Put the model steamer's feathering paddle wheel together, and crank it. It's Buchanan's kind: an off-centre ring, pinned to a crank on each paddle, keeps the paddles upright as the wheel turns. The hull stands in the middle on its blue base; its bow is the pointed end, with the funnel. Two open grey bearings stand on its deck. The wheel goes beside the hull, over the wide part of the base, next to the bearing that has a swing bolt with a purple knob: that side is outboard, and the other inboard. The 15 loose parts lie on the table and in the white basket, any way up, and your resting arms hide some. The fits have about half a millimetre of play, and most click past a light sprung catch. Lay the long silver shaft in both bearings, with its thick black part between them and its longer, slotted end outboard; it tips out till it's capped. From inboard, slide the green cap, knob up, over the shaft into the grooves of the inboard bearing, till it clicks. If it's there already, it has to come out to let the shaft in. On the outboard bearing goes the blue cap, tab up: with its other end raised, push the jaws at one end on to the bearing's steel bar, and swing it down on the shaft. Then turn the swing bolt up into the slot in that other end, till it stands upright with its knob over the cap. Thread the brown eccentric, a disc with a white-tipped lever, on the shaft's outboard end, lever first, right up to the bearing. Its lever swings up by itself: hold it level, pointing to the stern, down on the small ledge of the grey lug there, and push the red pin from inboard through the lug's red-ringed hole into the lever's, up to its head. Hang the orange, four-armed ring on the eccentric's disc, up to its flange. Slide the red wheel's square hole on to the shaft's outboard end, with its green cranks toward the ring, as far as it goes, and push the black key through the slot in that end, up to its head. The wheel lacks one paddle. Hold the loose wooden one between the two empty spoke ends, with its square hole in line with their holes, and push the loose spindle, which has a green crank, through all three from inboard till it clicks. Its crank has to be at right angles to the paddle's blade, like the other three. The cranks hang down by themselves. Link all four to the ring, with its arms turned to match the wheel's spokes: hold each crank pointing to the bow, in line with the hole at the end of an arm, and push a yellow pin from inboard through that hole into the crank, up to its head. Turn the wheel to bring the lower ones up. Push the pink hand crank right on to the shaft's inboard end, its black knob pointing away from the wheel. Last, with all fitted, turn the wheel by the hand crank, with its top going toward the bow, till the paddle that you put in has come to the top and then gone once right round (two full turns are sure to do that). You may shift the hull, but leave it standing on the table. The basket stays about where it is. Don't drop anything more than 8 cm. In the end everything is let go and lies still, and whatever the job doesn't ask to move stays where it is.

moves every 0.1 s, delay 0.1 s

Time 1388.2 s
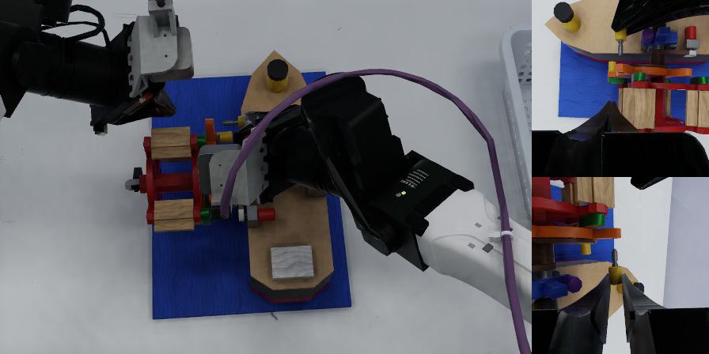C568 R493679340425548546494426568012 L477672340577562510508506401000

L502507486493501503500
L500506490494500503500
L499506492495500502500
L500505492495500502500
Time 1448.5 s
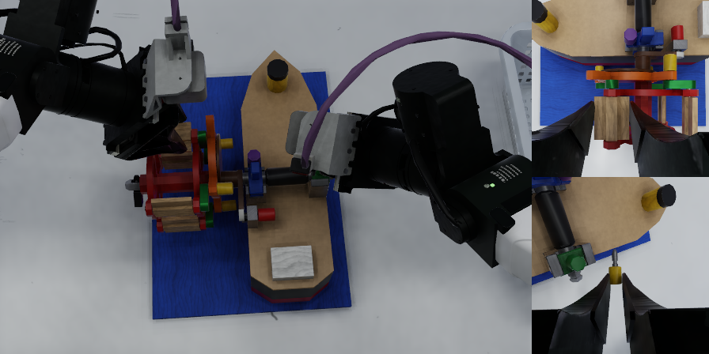C568 R520684338439563548513448584012 L480677335578563506506502400034

R465463512520480506490 L498508495496499503500
R465464510520482506490 L498507495496499502500
R465466509519483506490 L498507495496499502500
R459468506519484506490 L498507495496500503500
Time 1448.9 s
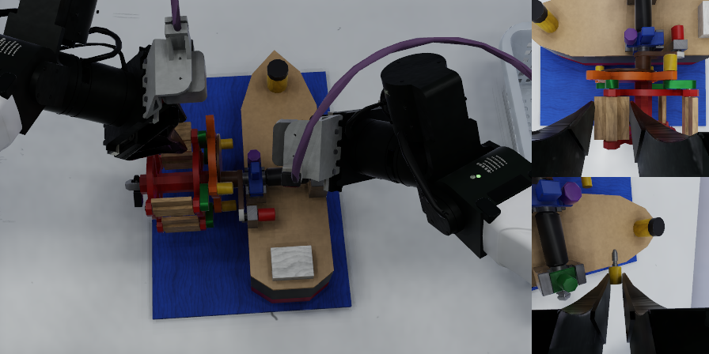C568 R514682340433559545501440580012 L480677336578563506506502400034

R455469505518485506490 L498507495496500503500
R461470505516488507490 L498507495496499503500
R465471504514491507490 L498507496497499502500
R471472504512495508490 L498507496496499502500
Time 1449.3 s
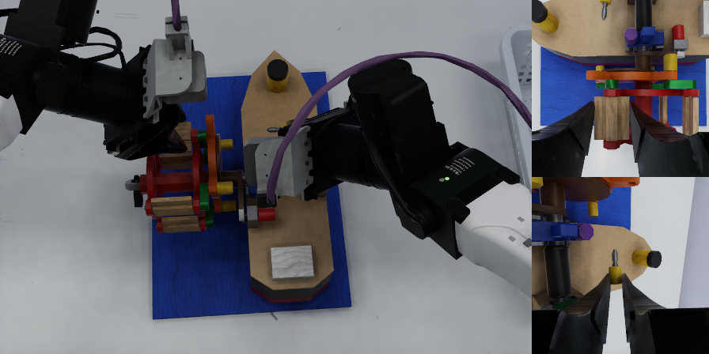C568 R505683339428557541491434575012 L480677336578563506506502400034

R473473503511496507490 L498507496496499502500
R475475504510497507490 L498507495496499502500
R479478505509499506490 L498507495496499502500
R481478506508499507490 L498507495496499502500
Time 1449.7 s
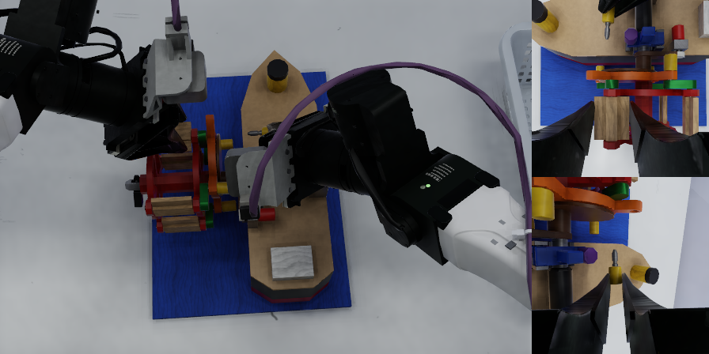C568 R500683338427555540489432572012 L480677336578563506506502400034

R481478505507500507490 L498507495496499502500
R482479505507500507490 L498507495496499502500
R482479505506500507490 L498507495496499502500
R483479504506500507490 L498507495496499502500
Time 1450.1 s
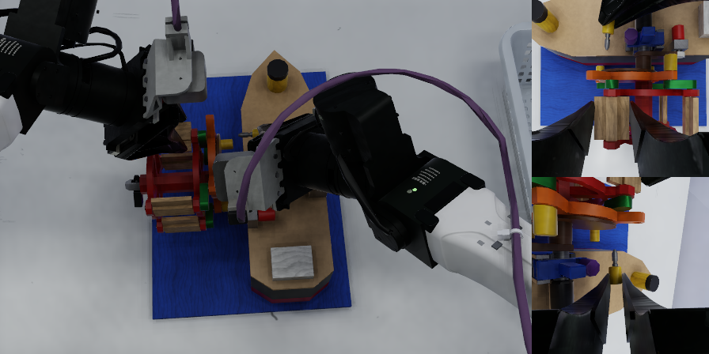C568 R497684338427554541488431571012 L480677336578563506506502400034

R485478505505500507490 L498507495496499503500
R487476505506500507490 L498507495496499502500
R489476506505500507490 L498506496497500502500
R489475506505499507490 L498506496497499502500
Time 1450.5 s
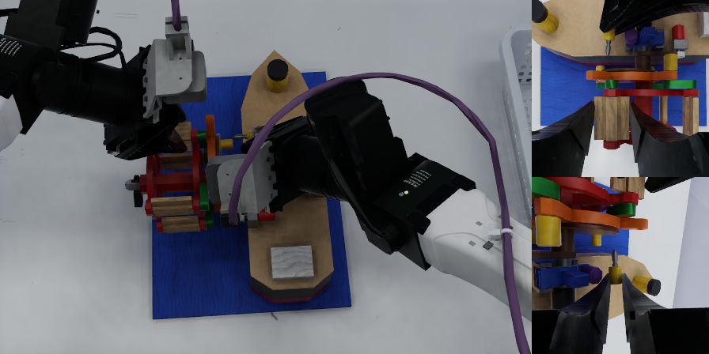C568 R496685338427554541488430571012 L480677336578563506506502400034

R489475505505499508490 L498506496497499502500
R489475505505499507490 L498506496497500502500
R489475505505499507490 L498506496497500502500
R489475505505499507490 L498506496497499502500
R489475505505499507490 L498506496497499502500
R489475505505499507490 L498506496497499502500
R490477505505499507490 L498506496497500502500
R492481503504499506490 L498506496497500502500
R495488501503499504490 L498506496497500502500
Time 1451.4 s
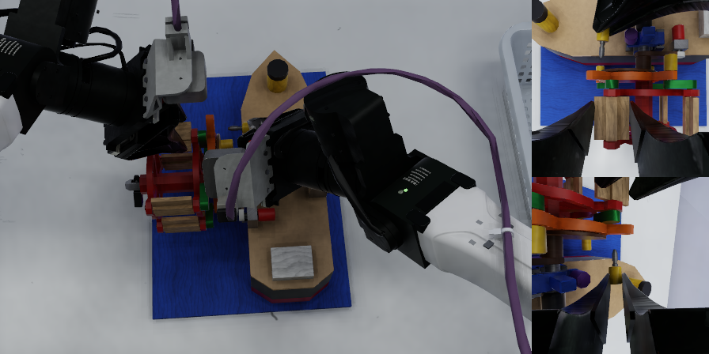C568 R494681339425550543491428568012 L480677336578563506506502400034

R496492499501499503490 L498506496497500502500
R497493499 L498506496497500502500
R497494498 L498506496497500502500
R498494498 L498505495497499502500
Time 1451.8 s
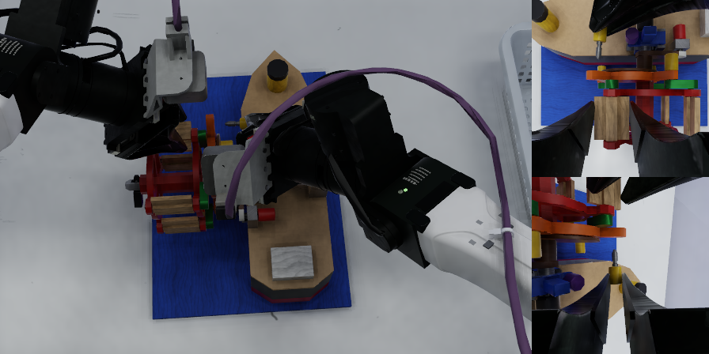C568 R494680339425549544492427568012 L480678336577563506506502400034

R498494498 L499504495497499502500
R498494498 L499503494497500501500
R498494498 L498502495497499501500
R498494498 L498502495497499501500
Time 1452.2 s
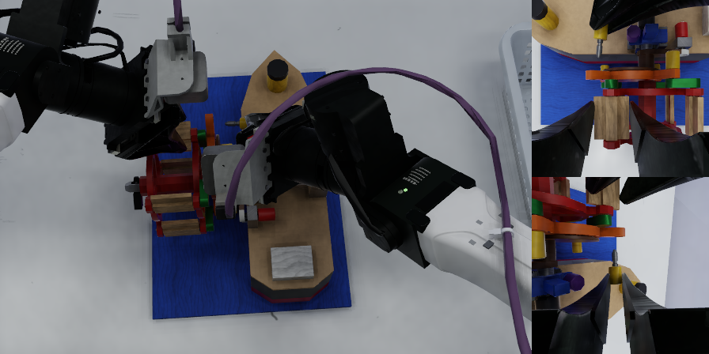C568 R494680339425549544492427568012 L480678336577564506506502400034

R498494498 L499502495497499501500
R498495498 L499502494497500501500
R499495499 L498502495497499501500
R499496499 L498502495497499501500
R500496500 L498502495497499501500
